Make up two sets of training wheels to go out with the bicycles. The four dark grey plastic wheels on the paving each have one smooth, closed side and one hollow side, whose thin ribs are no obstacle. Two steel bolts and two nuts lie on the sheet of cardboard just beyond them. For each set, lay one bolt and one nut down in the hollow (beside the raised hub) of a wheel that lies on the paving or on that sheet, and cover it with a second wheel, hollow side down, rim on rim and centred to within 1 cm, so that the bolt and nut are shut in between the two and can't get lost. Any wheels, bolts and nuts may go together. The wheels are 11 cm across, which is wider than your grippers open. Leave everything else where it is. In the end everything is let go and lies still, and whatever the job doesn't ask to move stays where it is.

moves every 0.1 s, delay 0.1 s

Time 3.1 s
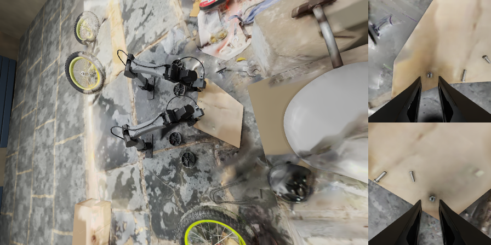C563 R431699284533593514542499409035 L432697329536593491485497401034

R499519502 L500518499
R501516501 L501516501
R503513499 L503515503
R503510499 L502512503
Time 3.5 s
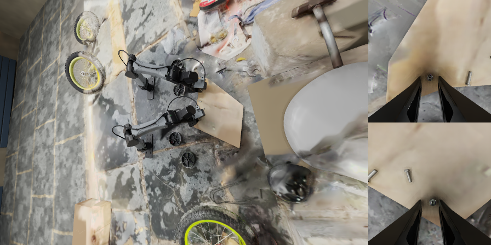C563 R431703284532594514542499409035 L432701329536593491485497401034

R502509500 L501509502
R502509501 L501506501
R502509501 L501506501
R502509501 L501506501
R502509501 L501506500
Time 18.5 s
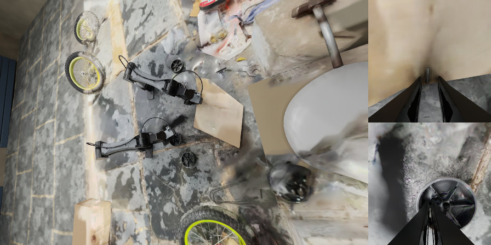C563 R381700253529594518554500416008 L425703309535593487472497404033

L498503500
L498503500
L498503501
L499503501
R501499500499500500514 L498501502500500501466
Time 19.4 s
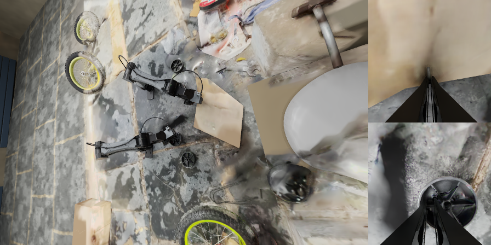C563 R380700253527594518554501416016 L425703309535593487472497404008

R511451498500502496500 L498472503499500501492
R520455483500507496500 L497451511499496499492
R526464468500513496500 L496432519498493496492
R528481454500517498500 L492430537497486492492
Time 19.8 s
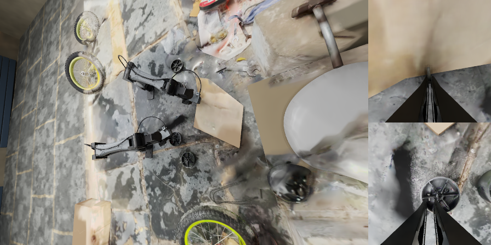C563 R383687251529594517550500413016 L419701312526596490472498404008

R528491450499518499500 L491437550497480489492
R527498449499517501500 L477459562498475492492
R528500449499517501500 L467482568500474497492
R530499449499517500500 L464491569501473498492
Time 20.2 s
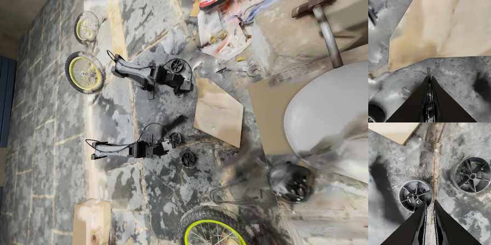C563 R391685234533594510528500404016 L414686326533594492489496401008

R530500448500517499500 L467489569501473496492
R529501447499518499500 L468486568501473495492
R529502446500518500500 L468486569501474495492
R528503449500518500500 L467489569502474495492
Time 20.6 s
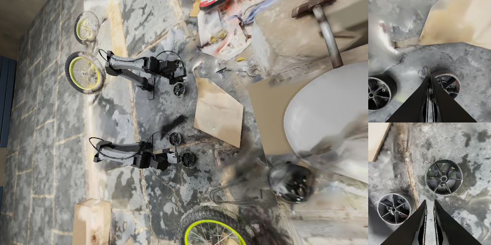C563 R399685217535594503508500400016 L402686348532595501516496401008

R527504449499519500500 L466491568502475496492
R521504457499516500500 L466494564503476497492
R518504463499514501500 L468497561503478497492
R511502475499509501500 L478510541503485497492
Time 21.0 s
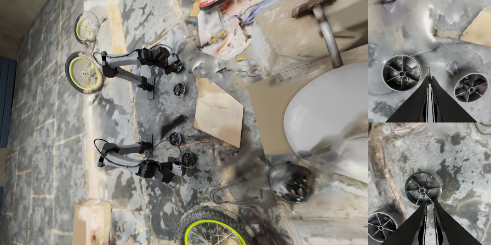C563 R407687204535594498491501400016 L392686370531595510543496410008

R507501483498506501500 L488520524503492497492
R503501489498504501500 L494522509502498498492
R503501489498503501500 L496519505
R503501490498502501500 L499514503
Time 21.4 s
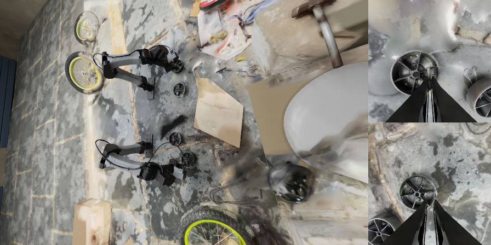C563 R408687201535594497487502401016 L388694377533593514550496414008

R503501490498502501500 L501512502
R502501492 L502506502
R501501495 L501501502
R500501497 L500498502
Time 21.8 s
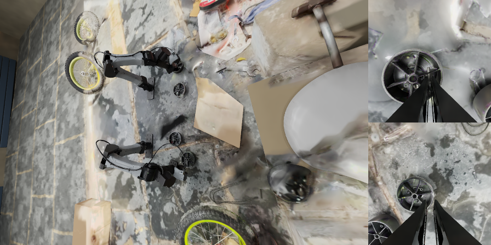C563 R409687199534594495485500401016 L388698377532594514550496414008

L501497502
L501497502
L501496502
L501497502
L501497502
L500497502
L500497502
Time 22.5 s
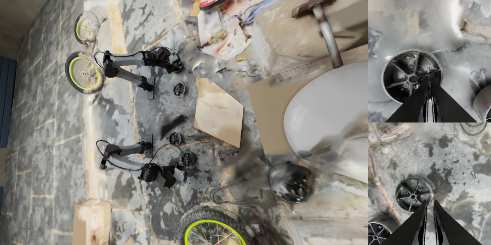C563 R409687198534594494485500401016 L388698377532594514550496414008

L500497501
L501497501
L500498501
hold
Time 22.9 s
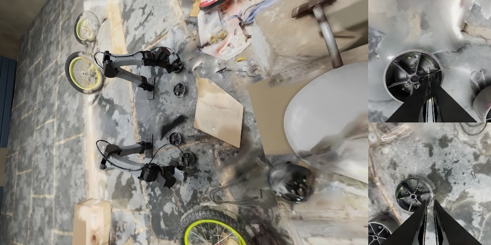C563 R409687198534594494485500401016 L389698378532593515551496414008

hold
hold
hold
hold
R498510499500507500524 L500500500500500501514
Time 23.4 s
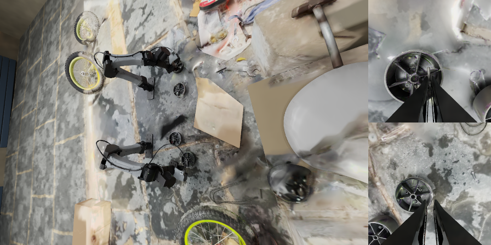C563 R409687198534594494485500401016 L389698378533593515551496414008

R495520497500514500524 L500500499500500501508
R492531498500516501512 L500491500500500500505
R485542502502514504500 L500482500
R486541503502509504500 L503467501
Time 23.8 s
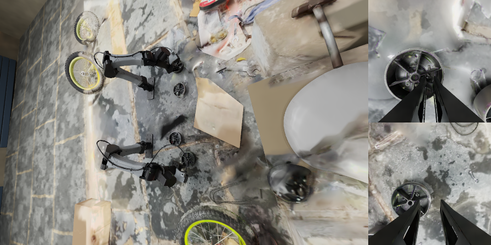C563 R410691196537592490474499403039 L387698377531594515551497414016

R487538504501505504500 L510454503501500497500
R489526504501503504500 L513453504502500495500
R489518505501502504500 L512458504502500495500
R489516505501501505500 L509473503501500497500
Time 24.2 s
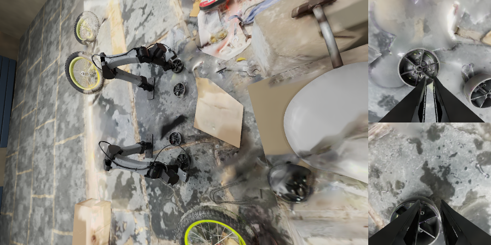C563 R409697195536592488469500405039 L387687377530594515551497414016

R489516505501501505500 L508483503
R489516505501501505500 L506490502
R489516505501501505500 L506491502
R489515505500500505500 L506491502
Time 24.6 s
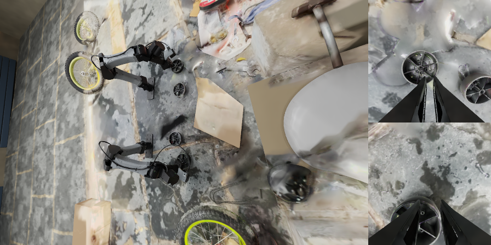C563 R409698195536592488468500405039 L387684377531594515551497414016

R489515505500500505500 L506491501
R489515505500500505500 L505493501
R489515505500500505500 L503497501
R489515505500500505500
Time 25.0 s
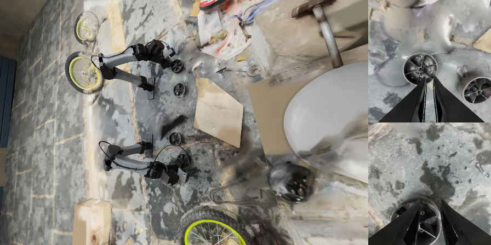C563 R409698195536592488468500405039 L389681378532593516551497414016

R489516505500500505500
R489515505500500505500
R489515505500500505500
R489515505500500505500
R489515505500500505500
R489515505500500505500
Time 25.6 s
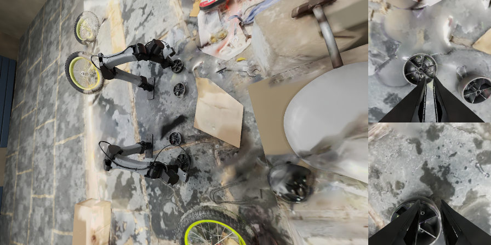C563 R409698195536592488468500405039 L389681378533593516551497414016

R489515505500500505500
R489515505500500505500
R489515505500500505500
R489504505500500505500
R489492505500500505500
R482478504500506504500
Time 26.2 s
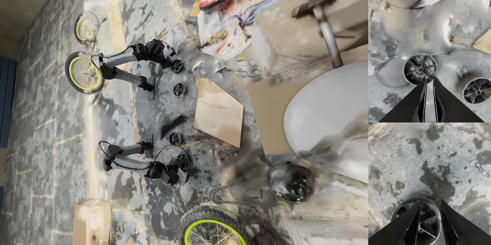C563 R408698196534593489468500405039 L389681378532593516551497414016

R480461501499512500500
R476458496497521494500
R471464493495528491500
R466481495496529495500
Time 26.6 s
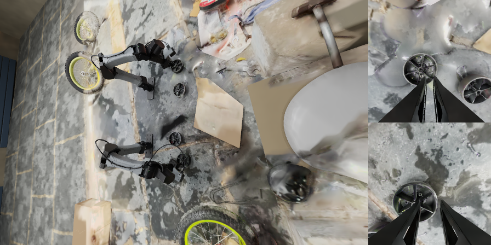C563 R400691196528595486456499410039 L389681378532593516551497414016

R462496498499527499500
R474499498499518500500
R484497499499511499500
R492496499499506499500
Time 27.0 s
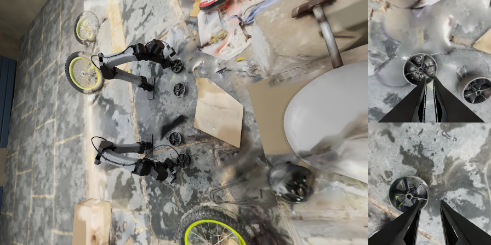C563 R391689196525594478437499422039 L389681378532593516551497414016

R492497500499503499500
R493497500
R493497500
R495497500
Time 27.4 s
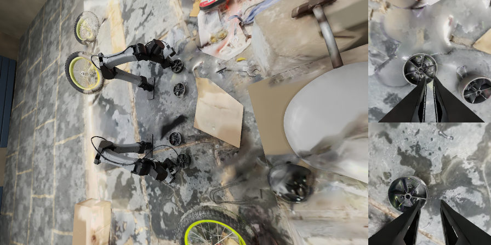C563 R390689196525594477435499424039 L389681378532593516551497414016

R497499500
R498500500
hold
hold
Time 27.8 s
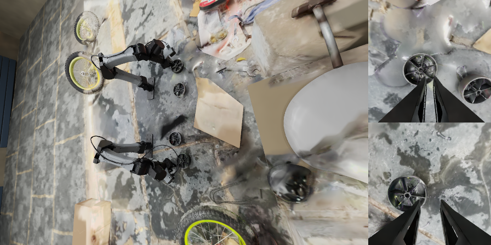C563 R389688195525594476434498425039 L389681378532593516551497414016

hold
R507510500500497500500
R514519500500495500500
R513527500500495501500
R507534503501495503500
R503533504501495503500
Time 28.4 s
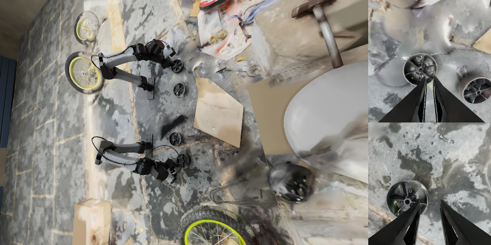C563 R392692194528593475435499424039 L389681378532593516551497414016

R502530504501496503500
R502521504502496503500
R502514504502497503500
R503508504501497501500
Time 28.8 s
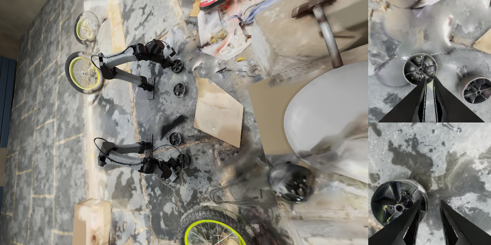C563 R392699194526593476436498423039 L389681378532593516551497414016

R504507504501497501500
R504507504501497501500
R504506503501497501500
R503505502501497501500
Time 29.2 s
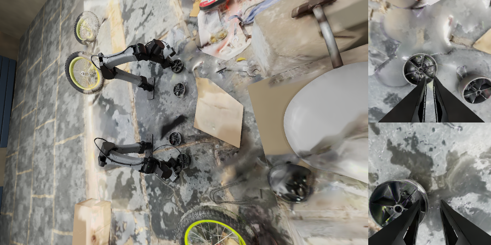C563 R392700194526593476436498423039 L389681378532593516551497414016

R503503503
R503501502
R503500502
R502499502
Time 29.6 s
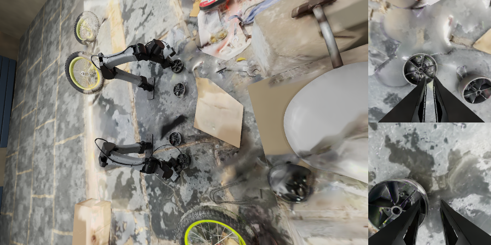C563 R392701195525594477437497422039 L389681378532593516551497414016

R502499501
R502499501
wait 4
R501499499500500499460 L507497494496498499540
R501499499500500499460 L514494488491496498540
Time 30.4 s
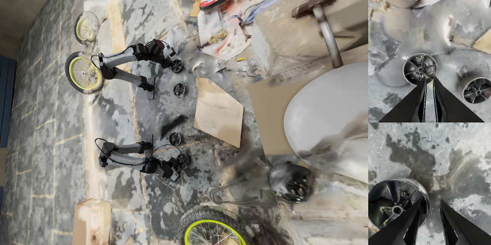C563 R392701195526594477438498422027 L389681378532593516551497414026

R500499499500500500485 L526489479484493496540
R499499499500500500493 L534486469478491494540
R500484499500501500493 L541483461473490493532
R500469500500501500493 L542481456469488494513
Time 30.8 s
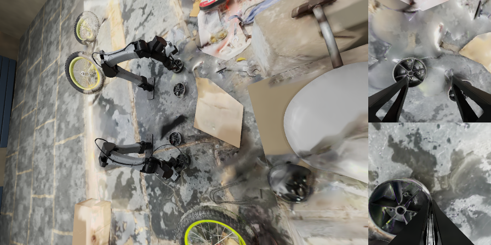C563 R392701195526594478438498422008 L398677374535594505556483419090

R517452505502501493493 L542479452466488496500
R536439510504501485493 L540479450465487498500
R559448521509501477493 L538477448464488501500
R570464531514502473493 L535477447463488503500
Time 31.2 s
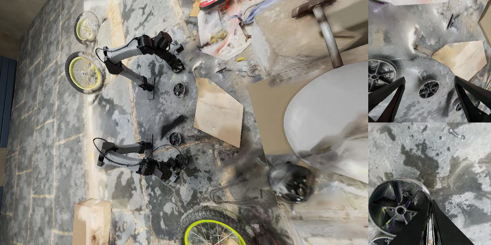C563 R397691197528594481439502421008 L412669363540590481563458434097

R573480540519502473493 L533475447463489505500
R571491544523502476493 L530475446463490508500
R566492551526500479493 L527474446463491511500
R564488555528499479493 L524474446463493513500
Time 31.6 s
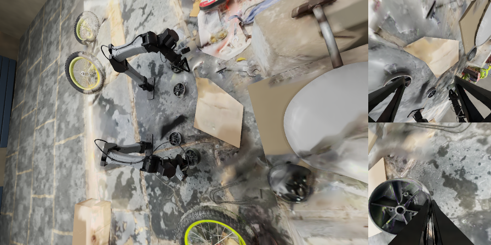C563 R421686208555583494445531423008 L425661350540580456570442458097

R560483562530496480493 L520473447464494515500
R555481565532494482493 L518472448464495516500
R548480571533491484493 L515472449465496518500
R543480574534489486493 L512472450465498521500
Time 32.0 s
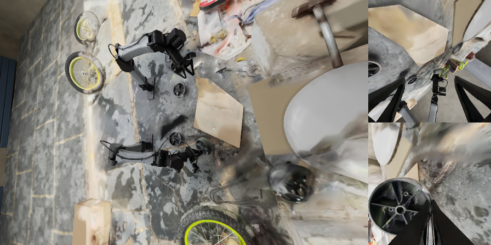C563 R439685223571569514458558430008 L433654339536569437578441480097

R534479579534486488493 L509473453467499522500
R526479582534483491493 L507474456469500522500
R515480584534479493493 L504477463473501520500
R508481586533477495493 L502481469477501518500
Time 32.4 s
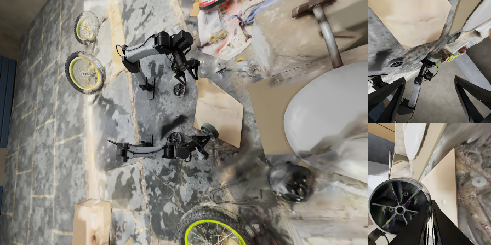C563 R454681250578543546482585451008 L439647326526550417588453500097

R496484586532473498493 L499488480484501513500
R487487586530471501493 L498493488489501509500
R476490583527468503493 L499495493493501505500
R469492579524467504493 L500497494495501502500
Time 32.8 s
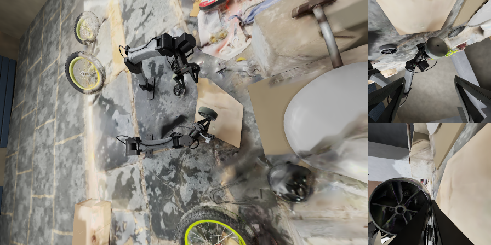C563 R455678278564517575502597477008 L440644321521541411593464506097

R470493566520470505493 L501499495496501502500
R473495554516474506493 L500501495497501502500
R483496531510483506493 L499502496498501502500
R492496514505491505493 L499502497
